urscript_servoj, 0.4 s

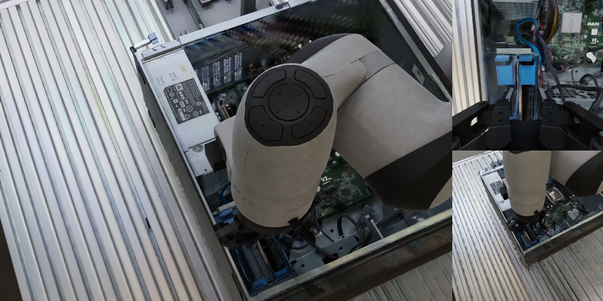R joints -6 0 9 -136 0 136 60, 498 29 181, 0 0 -100, -98 21 0, 29. Camera 673 184 891, -26 -36 -90, -80 59 0
servoj([-0.1004, 0.0061, 0.1592, -2.3667, -0.0018, 2.3707, 1.0553])
rq_move(167)

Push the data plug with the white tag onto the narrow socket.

servoj([-0.0990, -0.0849, 0.1565, -2.3636, 0.0190, 2.3122, 0.8700])
